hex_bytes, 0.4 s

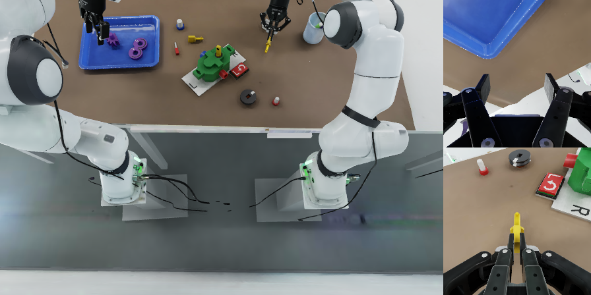R 214 937 790, -19 65 -73, -94 10 34, 10. L -441 809 677, -31 91 -28, 67 0 -75, 68. Camera 1001, 1 95 31, 100 -1 0

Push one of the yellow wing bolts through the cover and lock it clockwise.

A2A90982C8B2721B66FFF8008008008008008003CF
